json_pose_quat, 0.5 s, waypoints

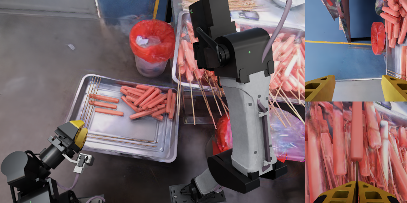R 332 -253 619, 62 -48 -62, -24 -87 43, 1. L 219 152 428, 73 -68 -5, -2 5 -100, 52. Camera -13 -8 995, 47 -11 -87, -12 -99 6
{"right": {"position": [0.332, -0.253, 0.619], "rotation": [0.254, 0.899, -0.031, 0.356], "gripper": 0.001}, "left": {"position": [0.219, 0.152, 0.428], "rotation": [0.284, -0.280, 0.668, -0.629], "gripper": 0.052}}

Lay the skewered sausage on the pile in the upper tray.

{"right": {"position": [0.330, -0.251, 0.615], "rotation": [0.252, 0.902, -0.026, 0.349], "gripper": 0.000}, "left": {"rotation": [0.283, -0.281, 0.668, -0.629]}}
